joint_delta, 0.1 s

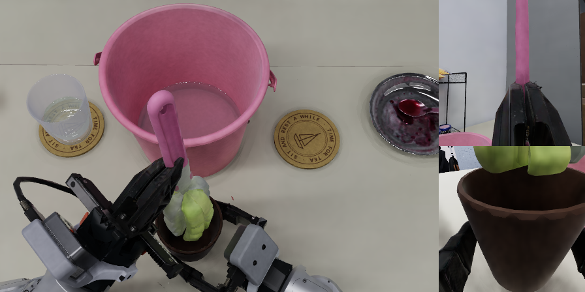R joints -35 -59 79 -7 48 -34 2, 248 -19 76, 48 87 -10, 88 -48 0, 73. L joints -38 49 -54 -45 -35 -16 34, 243 -12 308, 60 -59 54, -71 -70 1, 2. Camera 82 -59 693, 42 2 -91, 4 -100 0

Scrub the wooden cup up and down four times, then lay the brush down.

R500500500500500500500460 L568474469584577413458498
